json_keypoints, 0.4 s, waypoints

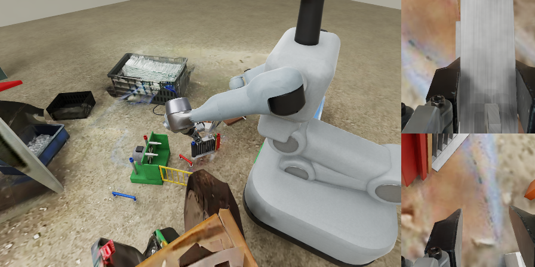R 382 -183 123, 20 61 -77, 97 -4 22, 33. L 382 -21 107, -35 -44 -83, -78 63 0, 29. Camera -36 773 1090, 34 -62 -71, -88 -48 0
{"right": {"points": [357.7, -255.7, 215.6, 356.0, -181.9, 117.3, 407.9, -184.0, 129.3]}, "left": {"points": [423.9, 31.7, 206.8, 362.8, -5.3, 107.3, 401.0, -36.0, 107.3]}}

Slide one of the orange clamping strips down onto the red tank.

{"right": {"points": [391.3, -252.0, 222.8, 383.7, -188.9, 117.8, 433.9, -183.9, 130.0]}, "left": {"points": [417.8, 25.6, 206.5, 366.5, -20.8, 108.0, 381.9, -33.5, 107.9]}}
